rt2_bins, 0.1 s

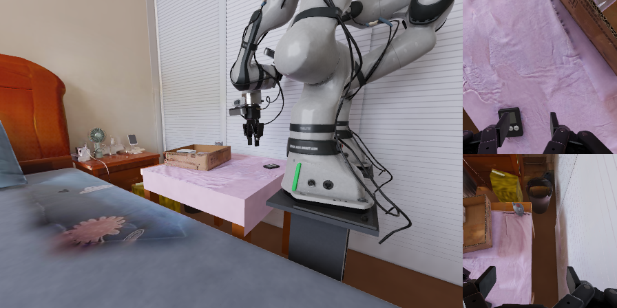R 350 -276 395, 48 -2 -88, -2 -100 1, 89. L 303 -24 108, -6 -1 -100, 87 -48 -5, 55. Camera -120 759 234, 56 -80 -19, -82 -57 0

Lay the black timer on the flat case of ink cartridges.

0 128 128 128 128 128 128 0 112 121 127 129 125 138 97
